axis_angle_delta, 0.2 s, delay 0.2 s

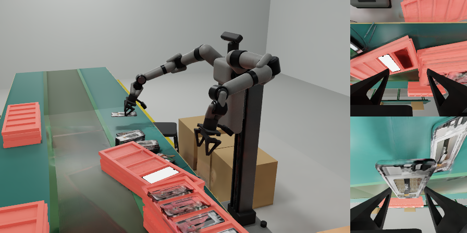R 489 -476 111, 43 -10 -90, 18 98 -2, 76. L 368 467 249, 25 0 -97, 2 100 1, 89. Camera 929 1630 860, -33 -88 -34, -94 35 0

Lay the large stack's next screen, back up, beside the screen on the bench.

right position: -0.8 0.1 -7.9; rotation: 0.60 0.48 0.63 2.7; gripper: 6.0
left position: 0.0 0.0 0.0; rotation: 1.00 -0.04 -0.08 0.1
